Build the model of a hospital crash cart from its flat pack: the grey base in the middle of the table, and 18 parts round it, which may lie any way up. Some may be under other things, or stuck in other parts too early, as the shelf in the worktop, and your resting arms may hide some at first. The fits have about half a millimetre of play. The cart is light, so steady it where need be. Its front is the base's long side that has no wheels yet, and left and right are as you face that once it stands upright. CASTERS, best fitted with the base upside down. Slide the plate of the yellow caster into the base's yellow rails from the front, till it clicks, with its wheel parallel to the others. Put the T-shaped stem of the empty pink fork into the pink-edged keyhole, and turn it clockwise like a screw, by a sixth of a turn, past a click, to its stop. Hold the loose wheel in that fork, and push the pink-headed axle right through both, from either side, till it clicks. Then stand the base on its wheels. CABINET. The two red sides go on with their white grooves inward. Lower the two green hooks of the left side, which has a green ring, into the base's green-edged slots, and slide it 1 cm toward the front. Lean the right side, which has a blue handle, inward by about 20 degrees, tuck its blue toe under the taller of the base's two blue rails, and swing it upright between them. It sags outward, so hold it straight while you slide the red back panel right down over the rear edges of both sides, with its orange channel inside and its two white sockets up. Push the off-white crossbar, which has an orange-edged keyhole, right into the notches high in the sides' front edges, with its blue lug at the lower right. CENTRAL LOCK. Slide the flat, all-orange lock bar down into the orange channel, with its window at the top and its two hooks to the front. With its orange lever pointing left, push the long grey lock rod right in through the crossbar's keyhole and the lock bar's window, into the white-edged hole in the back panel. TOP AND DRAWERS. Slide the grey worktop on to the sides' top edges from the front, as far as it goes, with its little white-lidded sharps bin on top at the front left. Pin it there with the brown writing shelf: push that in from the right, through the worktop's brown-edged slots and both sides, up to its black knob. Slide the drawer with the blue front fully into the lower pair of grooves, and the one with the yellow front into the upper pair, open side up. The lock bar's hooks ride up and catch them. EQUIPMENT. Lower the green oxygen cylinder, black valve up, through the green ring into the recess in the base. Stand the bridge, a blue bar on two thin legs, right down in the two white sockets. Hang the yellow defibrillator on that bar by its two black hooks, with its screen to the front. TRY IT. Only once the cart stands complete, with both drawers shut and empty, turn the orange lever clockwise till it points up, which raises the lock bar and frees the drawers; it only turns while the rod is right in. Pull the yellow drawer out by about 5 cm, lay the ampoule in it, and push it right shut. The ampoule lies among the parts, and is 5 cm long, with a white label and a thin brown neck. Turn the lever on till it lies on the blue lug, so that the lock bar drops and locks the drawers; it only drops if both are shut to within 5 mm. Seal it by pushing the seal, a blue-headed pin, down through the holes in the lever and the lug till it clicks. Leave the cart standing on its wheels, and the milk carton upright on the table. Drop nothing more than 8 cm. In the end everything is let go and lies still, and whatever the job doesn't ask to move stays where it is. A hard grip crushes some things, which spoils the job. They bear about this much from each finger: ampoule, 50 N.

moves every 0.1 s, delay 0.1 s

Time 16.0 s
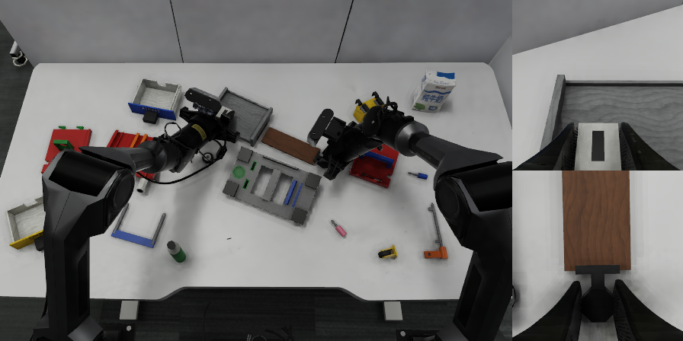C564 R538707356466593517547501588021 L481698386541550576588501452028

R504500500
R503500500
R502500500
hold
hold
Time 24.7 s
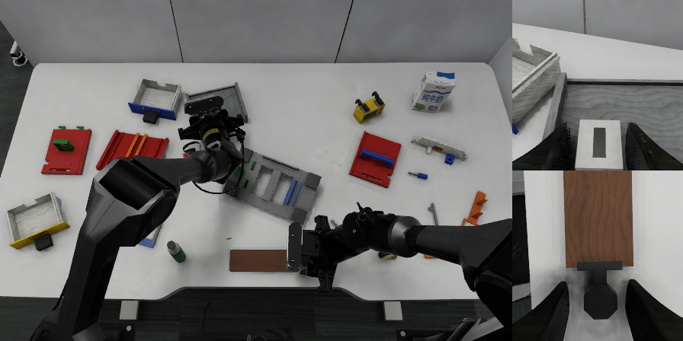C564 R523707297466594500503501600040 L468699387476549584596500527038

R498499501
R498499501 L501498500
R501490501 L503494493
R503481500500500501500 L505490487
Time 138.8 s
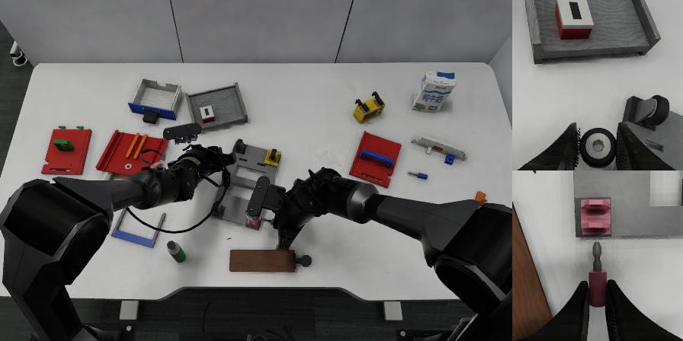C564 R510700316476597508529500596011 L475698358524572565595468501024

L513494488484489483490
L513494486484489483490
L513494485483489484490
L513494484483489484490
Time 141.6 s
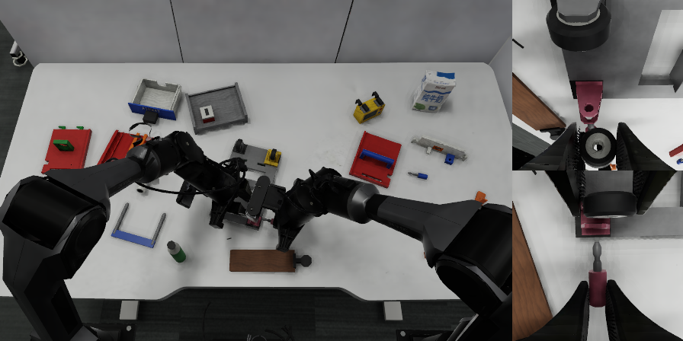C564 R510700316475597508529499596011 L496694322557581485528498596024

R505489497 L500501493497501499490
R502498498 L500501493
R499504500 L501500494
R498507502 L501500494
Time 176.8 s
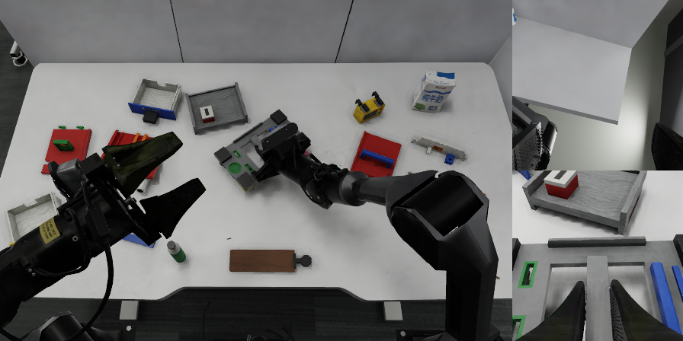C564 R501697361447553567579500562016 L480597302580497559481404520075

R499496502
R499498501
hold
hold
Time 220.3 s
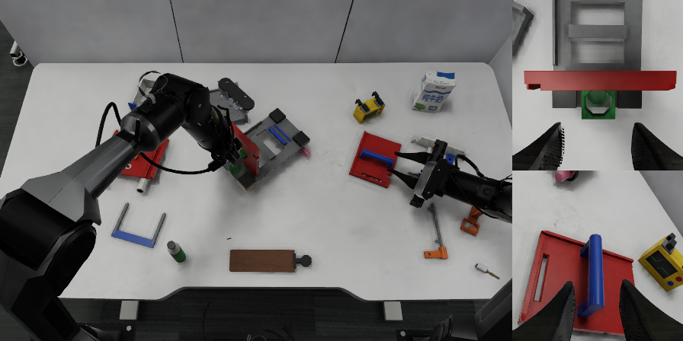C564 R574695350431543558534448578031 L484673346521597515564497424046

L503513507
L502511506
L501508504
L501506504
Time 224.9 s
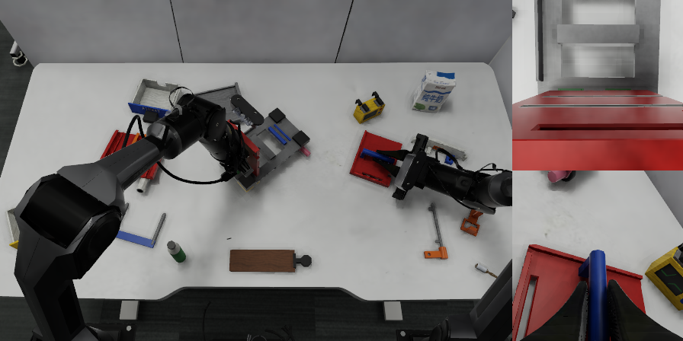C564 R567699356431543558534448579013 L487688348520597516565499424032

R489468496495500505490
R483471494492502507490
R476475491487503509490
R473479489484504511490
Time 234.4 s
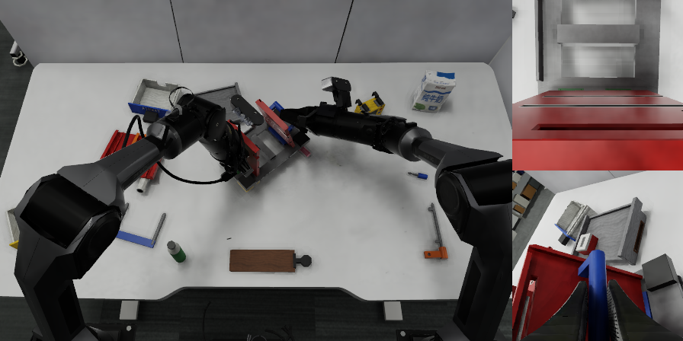C564 R514680371418536544555570546013 L487688348519597516565499424032

R506502505491498511490
R506502505491498510490
R506503505492499510490
R506503505492499510490
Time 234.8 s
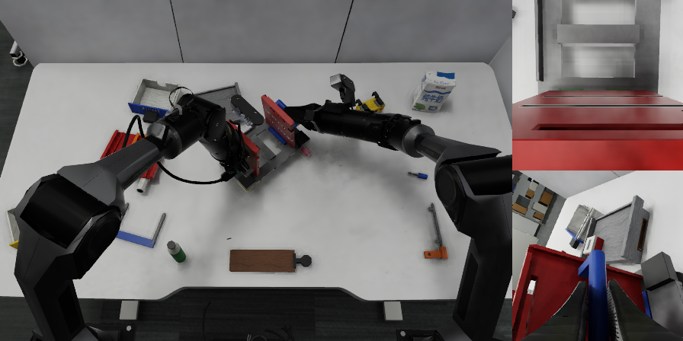C564 R515680373414530541547579539013 L487688348519597516565499424032

R507503505492499511490
R505503504494499508490
R503502502496499505490
R502501501
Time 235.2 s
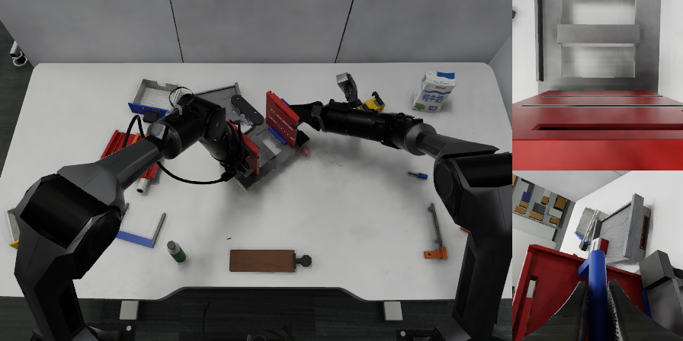C564 R517681374411525539539586533013 L487688348519597516565499424032

hold
hold
hold
hold
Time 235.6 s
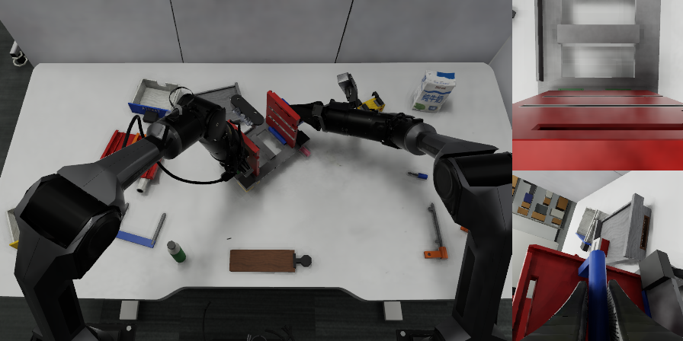C564 R517681374411525539538587532013 L487688348519597516565499424032

hold
hold
hold
hold
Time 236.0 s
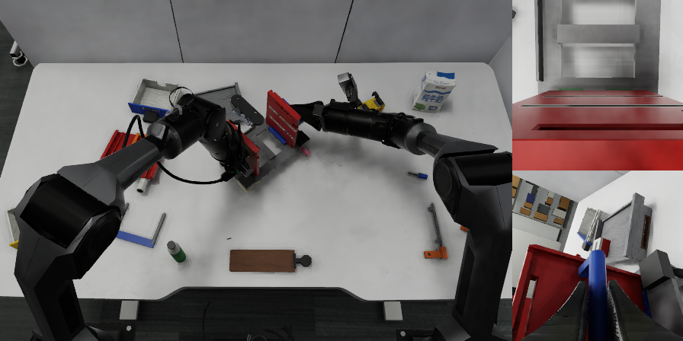C564 R517681374411524538537587531013 L487688348519597516565499424032

L500500500500500500519
L500500500500500500519
L500500500500500500517
hold
hold
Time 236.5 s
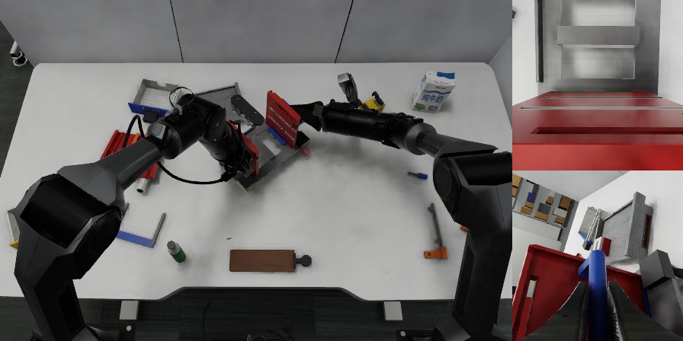C564 R517681374411524538537588531013 L487688348519597516565499424050

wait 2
L498493499
L496485498
L493479497500499500500
L489474497500498500500
L480477499499495501500
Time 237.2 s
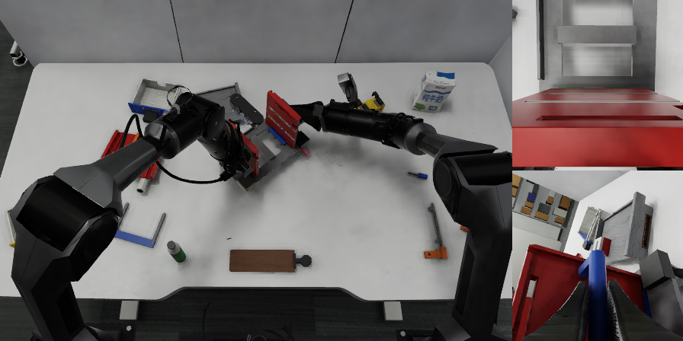C564 R517681374410524538537588531013 L487685347519597516565499424050

L472483500498491502500
L463491502497487502495
L459498501496485502495
L454504498495484503490
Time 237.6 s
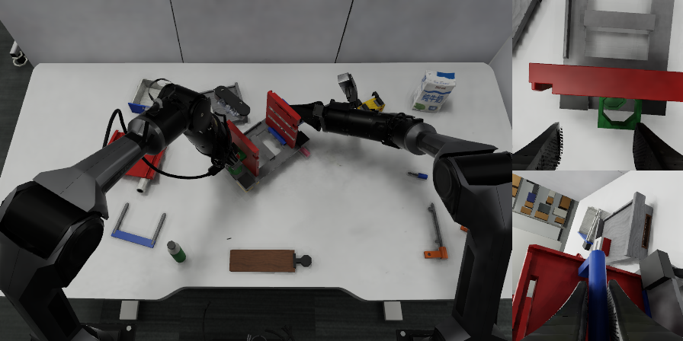C564 R517681374410524538537588531013 L481681348517597516569499428049

L452506495495483503492
L459505495496485502500
L460505494496485502500
L459505493496484502500
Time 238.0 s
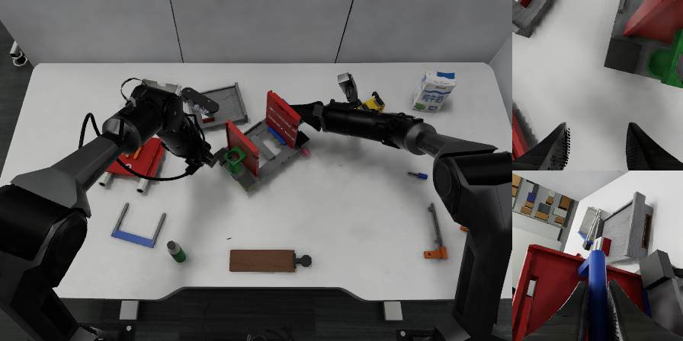C564 R517681374410524538537588532013 L465684347511599513582498442039

L462504494496485502500
L460504492496484502500
L458505490496484502500
L463504489496485502500
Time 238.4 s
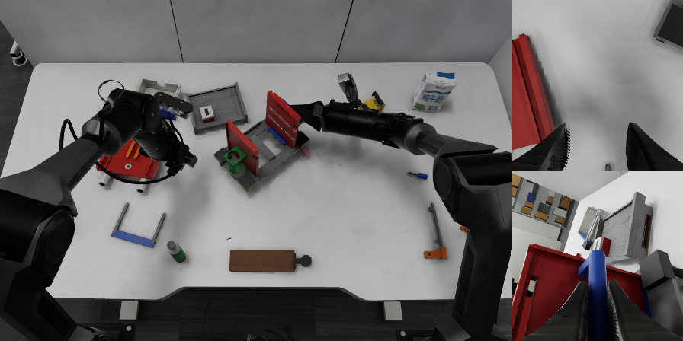C564 R517681374410524538537588532013 L453686346507599510590498456039

L464505488496485502500
L466505487497485502500
L468505486497486502500
L476502491498490501500
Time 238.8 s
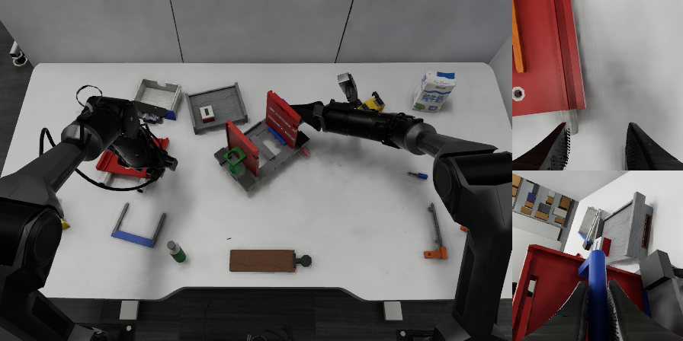C564 R517681374410524538537588532013 L444688342504600506595498469039

L484506495499493501500
L489509497500495500500
L492511497500495500500
L492511497500496500500
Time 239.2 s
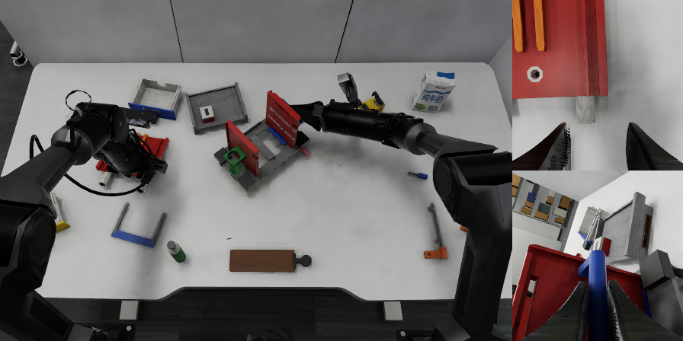C564 R517681374410524538537588532013 L438691340502600505597499477039

L493511497499496500500
L493511497499496500500
L494511497499496500500
L494511497499497500500
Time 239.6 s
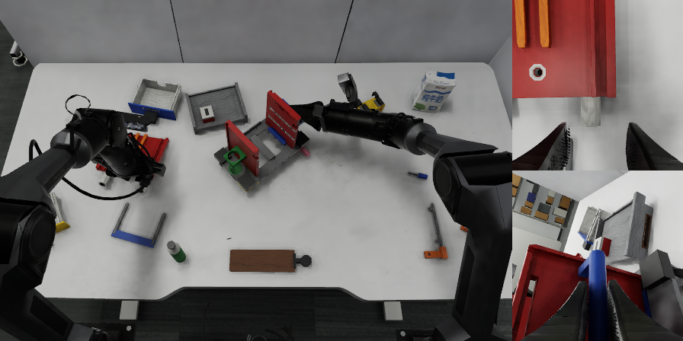C564 R517681374410524538537588532013 L436694340502600505598499479039

L495510497499497500500
L495507497498497500500
L496505498
L497503498
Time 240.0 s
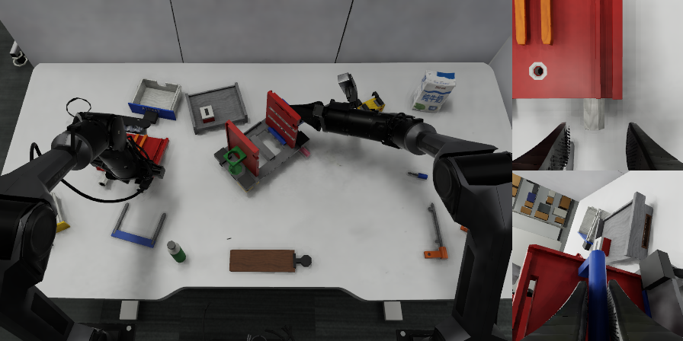C564 R517681374410524538537588532013 L435696339502600505598499481039

L498502498
L498502498
L498502498
L498501499
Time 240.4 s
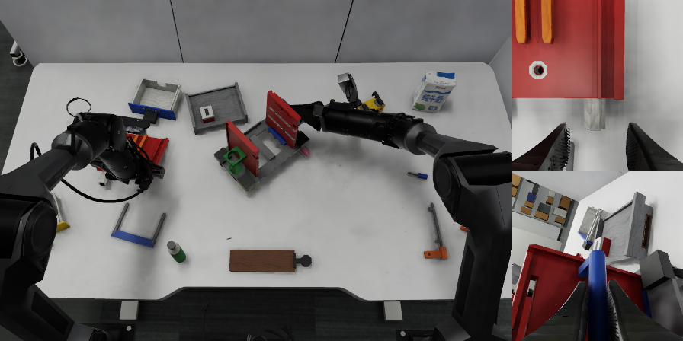C564 R517681374410524538537588532013 L435696339502600504598499481039

L498501499
hold
hold
hold
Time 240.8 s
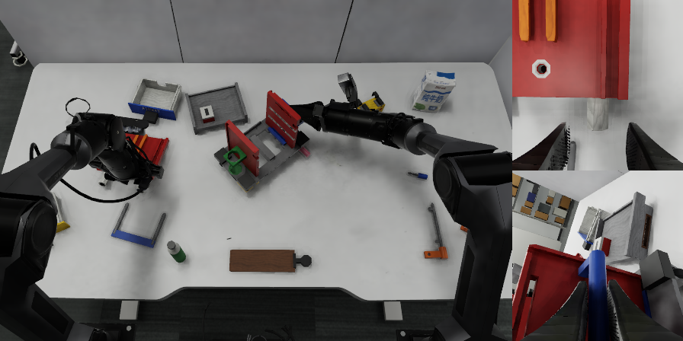C564 R517681374410524538537587532013 L435697339502600504598499483039

hold
L500507500
L501513500501501501500
L501516500
L501512501
L501510501
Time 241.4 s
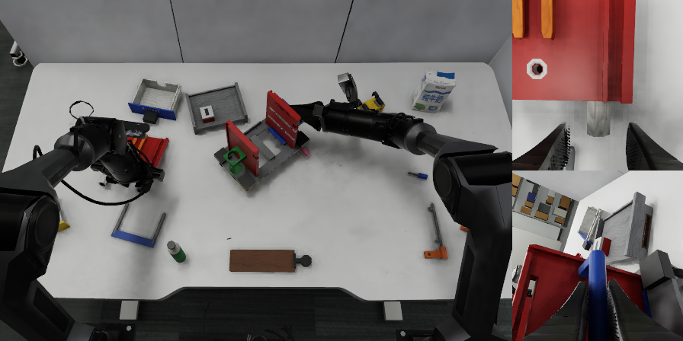C564 R517681374410524538537587532013 L434700339501600503599499483039

L501509501
L501510501
L501510501
L501510501
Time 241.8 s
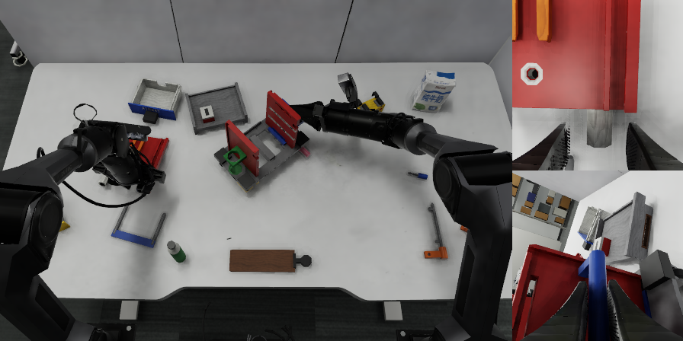C564 R517681374410524538537587532013 L434703339501600504599499483039

L501510501
L501507500
L501504500
L501502500
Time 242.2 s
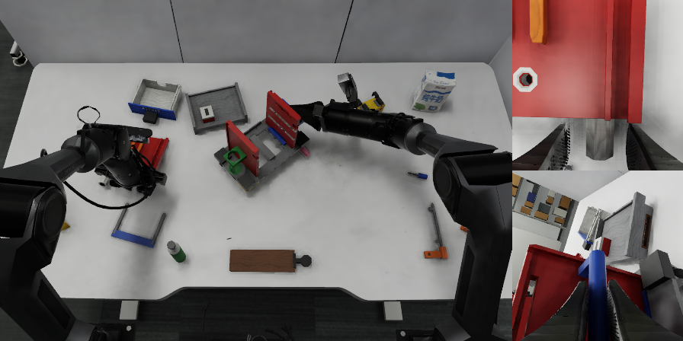C564 R517681374410524538537587532013 L434705339501600504599499483039

hold
hold
hold
L501501500500501500462
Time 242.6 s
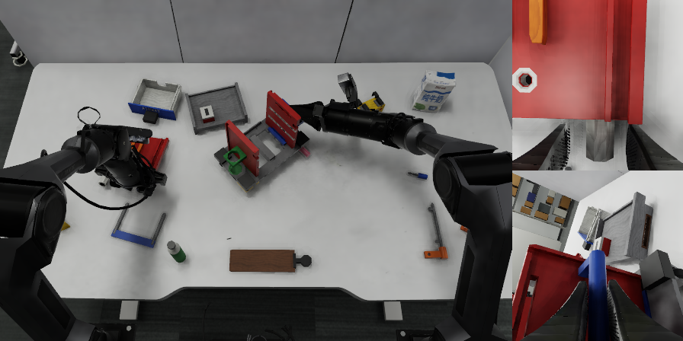C564 R517681374410524538537587532013 L434706339501600504599500483039

L501500500500501500462
L501500500500501500477
L500500500500500500483
L500500500500500500483
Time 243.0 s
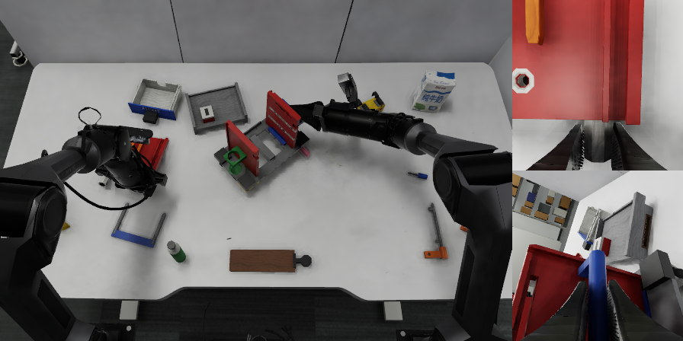C564 R517681374411524538537587532013 L434706339501600504599500483018

L500500500500500500483
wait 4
L500494500
L500487500
L499479500500501500490
L497471502
L490470507502506500490
L482473511502510500490
L473481512502515500490
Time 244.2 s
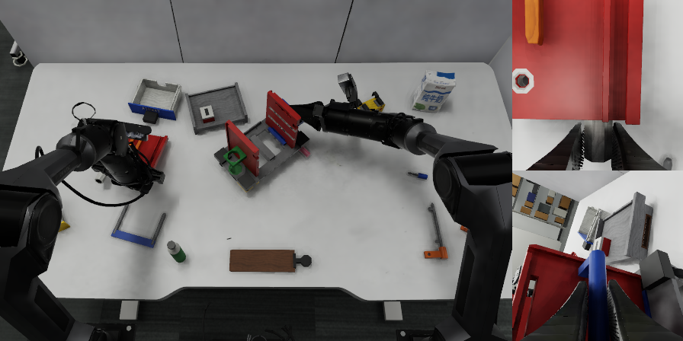C564 R517681374411524538537587532013 L433700339501600503598500478018

L467486513502518500490
L463489512502521500490
L461492512502523499490
L459495509501523499490
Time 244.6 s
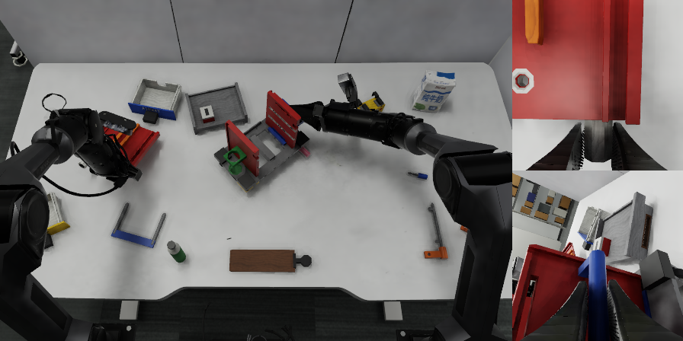C564 R517681374411524538537587532013 L424698342501600504592501461018

L460496508501523499490
L472495506501516499490
L476497505502514499490
L478499504502512499490
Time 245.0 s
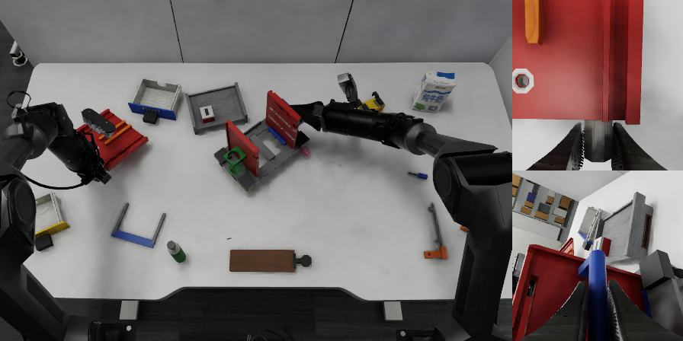C564 R517681374411524538537587532013 L411698344502600503579501438018

L479500504502512499490
L484498504502507499490
L491501504502504499490
L495504505
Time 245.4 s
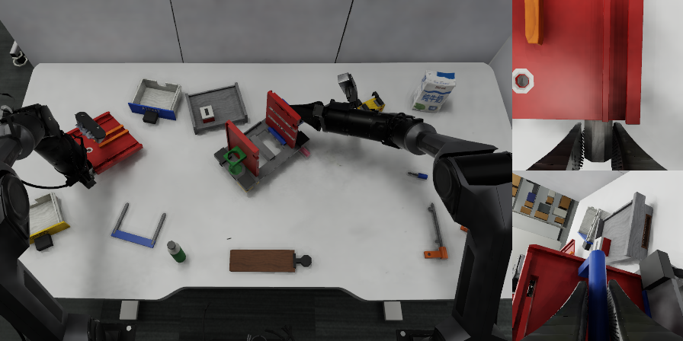C564 R517681374411524538537587532013 L405699343503600502570500429018

L497506505
L497506505
L497505504502499499490
L497506503
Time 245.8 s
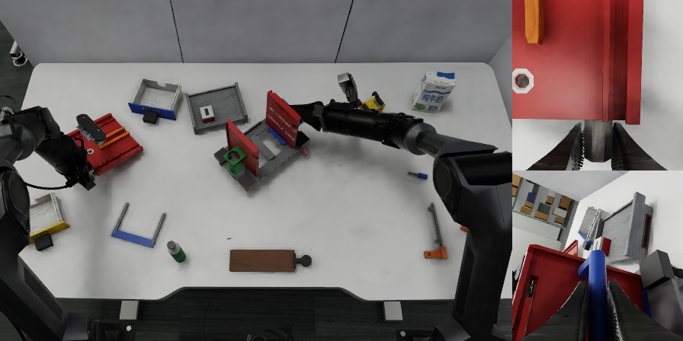C564 R517681374411524538537587532013 L404702344503600503569500428018

L497506502501500499490
L497504502
L498501502
L498499502
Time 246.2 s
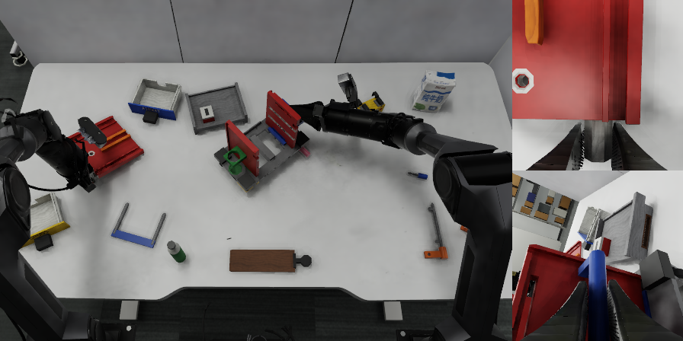C564 R517681374411524538537587532013 L404705344503600502568499427018

L499498502
L499498502
L499497502502498499490
L499498502
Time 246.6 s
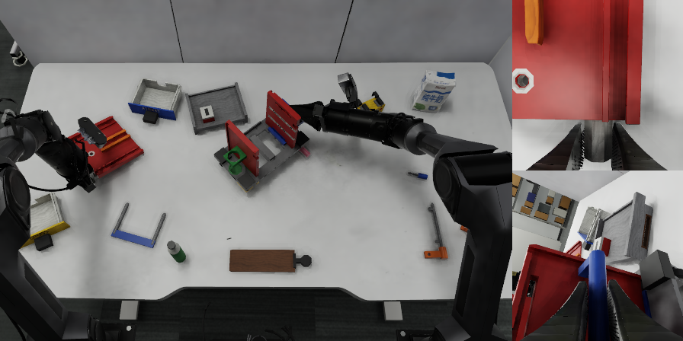C564 R517681374411524538537587532013 L404705344503600502568499427018

L499498502
L500498501
L500498501
L500498501
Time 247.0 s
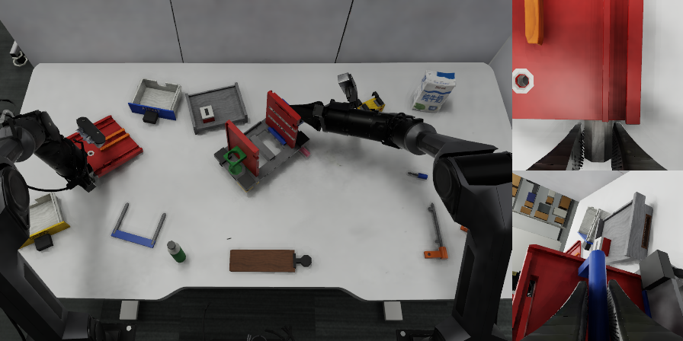C564 R517681374411524538537587532013 L404705344504600503569500428018

L500498501
L500498501
L500498501
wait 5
L500501500
L500503500
L500504500
L500506500
L500507499
L500508499
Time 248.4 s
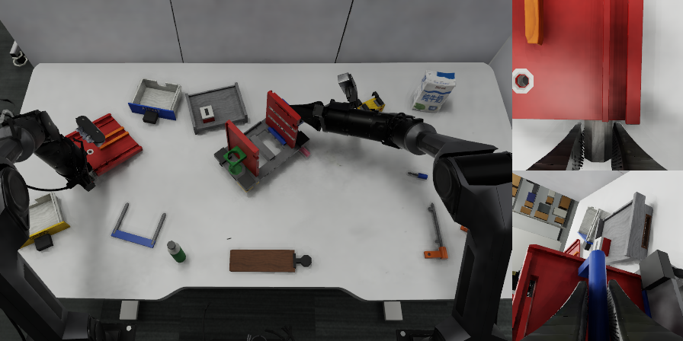C564 R517681374411524538537587532013 L403705345504600505569501428018

L501508498
L501508498
L501507497
L501507497
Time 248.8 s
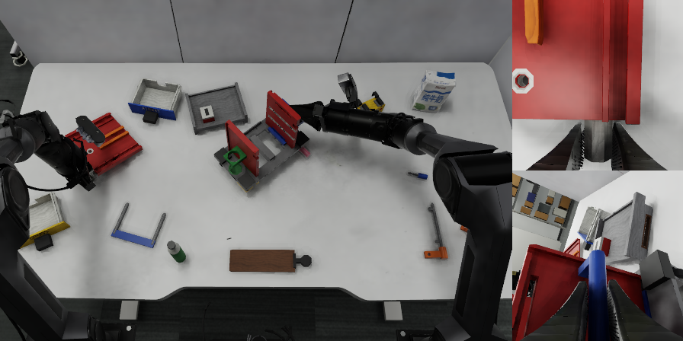C564 R517681374411524538537587532013 L403705345503600506569502428018

L501507497
L501507497
L501506497
L500503498
L500502499
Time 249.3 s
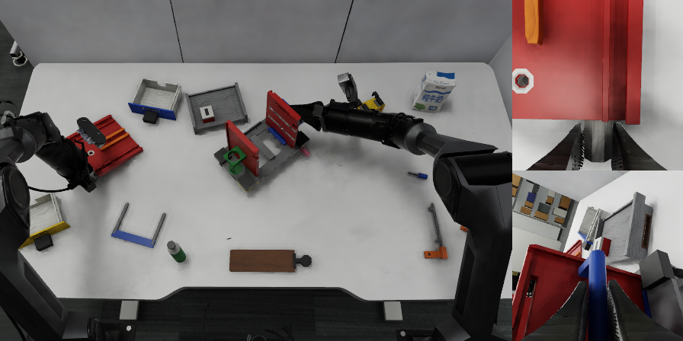C564 R517681374411524538537587532013 L403706345504600505569501428018

L500502499
L500502499
L500502499
L500502499
L500500500
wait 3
L500500500500500500519
L500500500500500500519
L500500500500500500516
L500498501
L500497501
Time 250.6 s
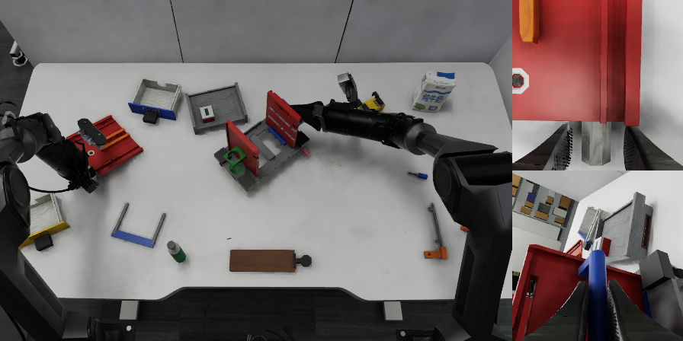C564 R517681374411524538537587532013 L403707345504600504569500428036

L500497501
L500498501
L499490500
L499482500
L501475501501499500500
L502470501502497499500
L505475502503494498500
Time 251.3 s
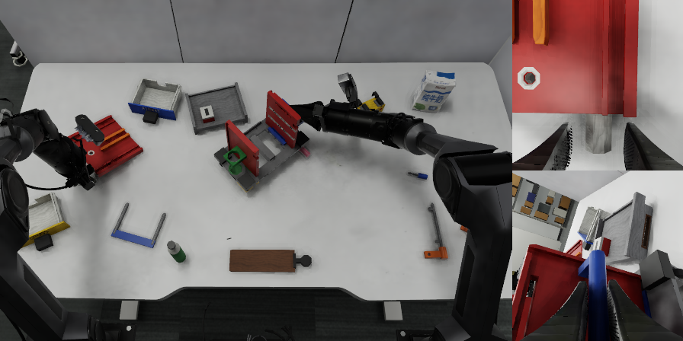C564 R517681374411524538537587532013 L403702345504600505569501428036

L508482504503492497500
L511489506504490497500
L512493506504489496500
L513495507505488496500
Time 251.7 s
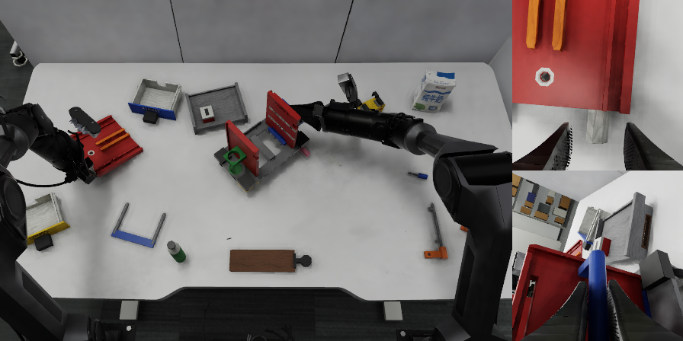C564 R517681374411524538537587532013 L405698346506599509575502434036

L514497506505488496500
L513498506505489496500
L512497506505489496500
L512497507505489496500
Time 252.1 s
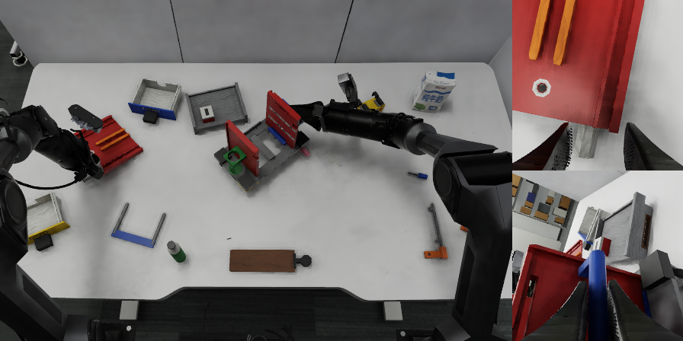C564 R517681374411524538537587532013 L409697348509599514583501444036

L512497507505488496500
L513497507505487496500
L513497507505487496500
L513497507505486495500
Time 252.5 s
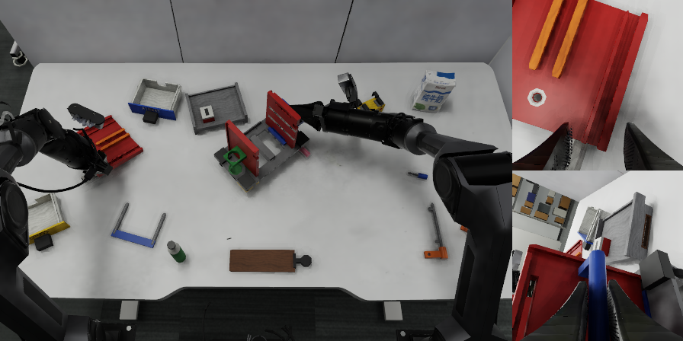C564 R517681374411524538537587532013 L412697349511598519588499453036

L512496507505486495500
L512496507505486495496
L511496507505486495500
L511496507505486495500
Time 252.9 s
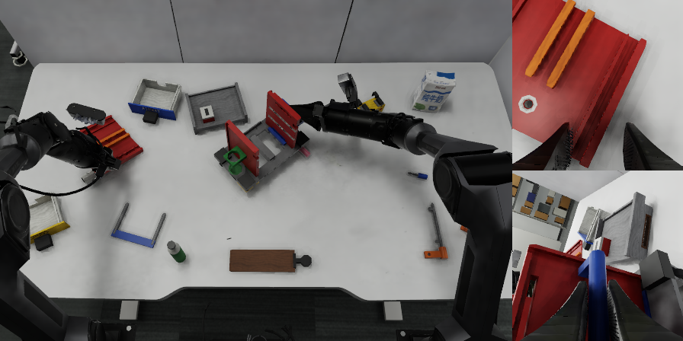C564 R517681374411524538537587532013 L415697351512596525594497467035

L510496506505486494500
L510495506505485494500
L510495506505485494500
L510495506505485494500
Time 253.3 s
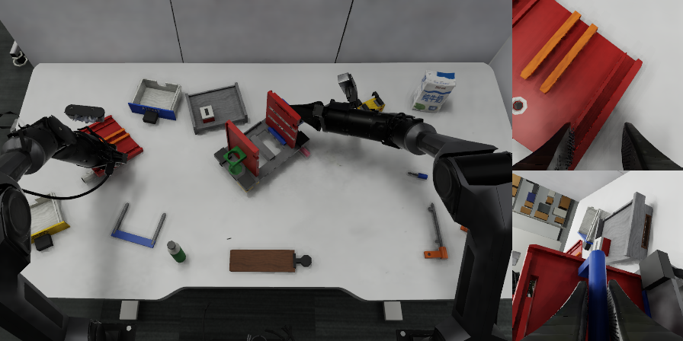C564 R517681374411524538537587532013 L418697353514594531598491483033

L509495505505485494500
L508495505505484494500
L508495505505483494500
L508495505505482493500
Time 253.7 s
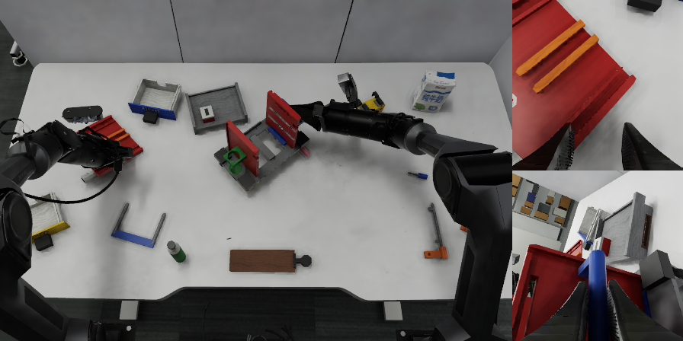C564 R517681374411524538537587532013 L421696354514592537599485499033

L508495504505482493500
L507494504505481492500
L506494504505480492500
L505494503505479491500
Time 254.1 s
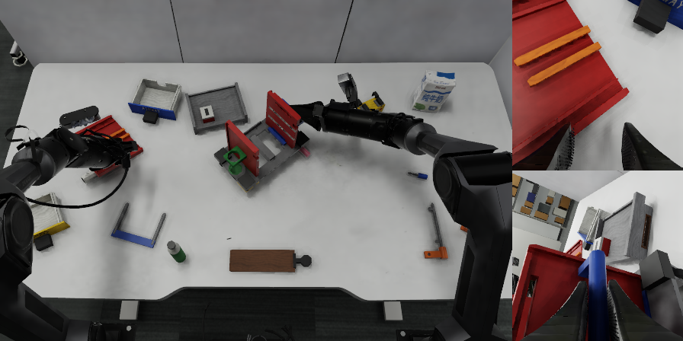C564 R517681374411524538537587532013 L423695355513589544596478518033

L504494502505478491500
L503494501505478491500
L502494501505477491500
L501495500506477491500
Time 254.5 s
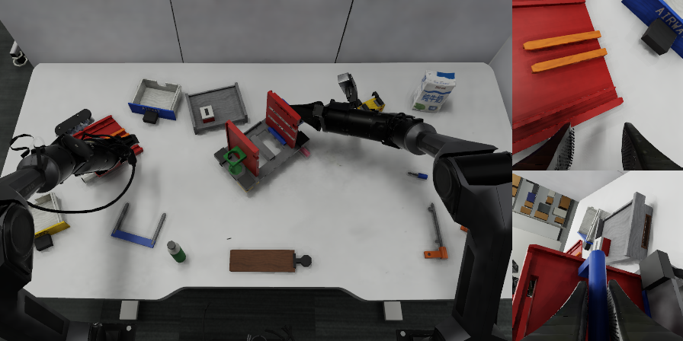C564 R517681374411524538537587532013 L424695356510586550586468539033

L500495500506477491500
L499495498506477491500
L498495498505477490500
L497495496505477491500
